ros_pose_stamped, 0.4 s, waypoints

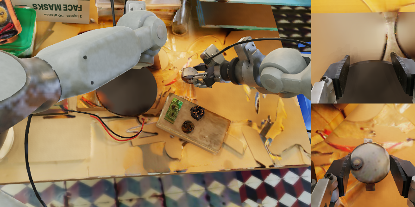R 617 -102 35, 41 40 -82, 70 -71 0, 47. L 658 78 41, 35 -3 -94, -6 -100 1, 50. Camera 169 195 847, 39 -21 -90, -9 -98 18
right_pose: {position: {x: 0.6170, y: -0.1017, z: 0.0345}, orientation: {x: -0.883, y: -0.363, z: -0.276, w: 0.112}}
right_gripper: {position: 0.0475}
left_pose: {position: {x: 0.6575, y: 0.0785, z: 0.0405}, orientation: {x: 0.984, y: -0.030, z: 0.178, w: 0.010}}
left_gripper: {position: 0.0501}

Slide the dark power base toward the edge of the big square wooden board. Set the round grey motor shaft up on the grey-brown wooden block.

right_pose: {position: {x: 0.5734, y: -0.1122, z: 0.0656}, orientation: {x: -0.896, y: -0.330, z: -0.279, w: 0.103}}
right_gripper: {position: 0.0038}
left_pose: {position: {x: 0.6421, y: 0.0805, z: 0.0368}, orientation: {x: 0.984, y: -0.031, z: 0.173, w: 0.010}}
